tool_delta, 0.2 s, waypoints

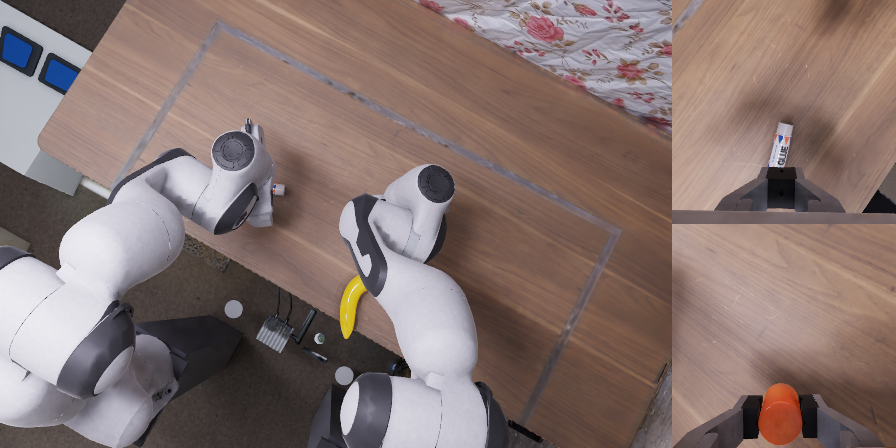R 114 1320 195, -21 98 -2, 97 21 10, 26. L -149 1267 248, 5 100 2, 11 1 -99, 0. Camera 1390, 0 99 12, 100 0 0

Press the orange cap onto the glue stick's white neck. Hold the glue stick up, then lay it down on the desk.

R499497504501500502474 L499495514499499504529
